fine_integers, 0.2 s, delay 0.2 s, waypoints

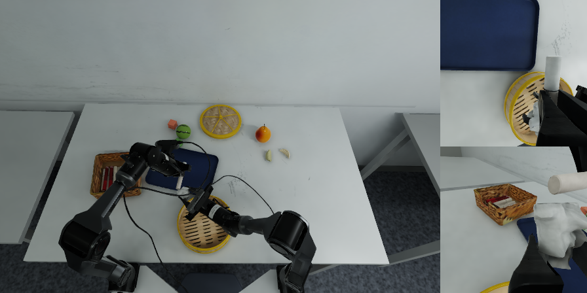R 262 89 147, 56 80 -23, 83 -55 10, 42. L 312 104 221, 19 -34 -92, -16 -94 31, 14. Camera -103 -31 1045, 54 -1 -84, 1 -100 2
26200,8934,14726,-18309,-10773,-15312,4243,31206,10421,22148,27867,-1807,3063,1387

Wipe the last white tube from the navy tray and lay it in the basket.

26311,9269,14507,-18308,-10778,-15229,3810,31157,10380,22144,27857,-1820,3077,0
